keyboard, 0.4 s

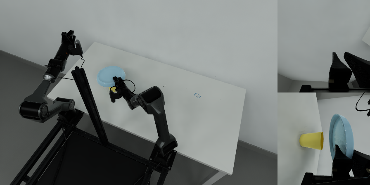R -147 924 758, -54 9 83, -5 -100 7, 17. L -366 690 885, 15 -6 99, -3 100 6, 28. Camera 1069, 0 81 58, 100 0 0

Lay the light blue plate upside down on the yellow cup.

R> d2 f26 s2 k1 x17 L> x1
